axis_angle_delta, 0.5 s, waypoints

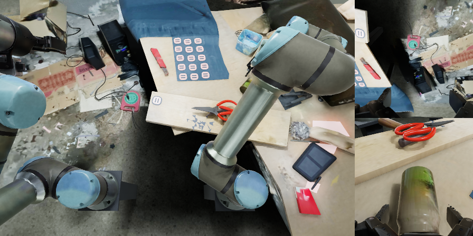R 518 -426 32, -53 47 -70, 67 75 0, 88. L 378 339 424, 47 1 -88, -1 100 1, 88. Camera -17 -35 898, 36 -1 -93, 0 -100 1

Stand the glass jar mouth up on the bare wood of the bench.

right position: -0.6 0.6 -0.7; rotation: -0.52 -0.76 -0.38 0.1
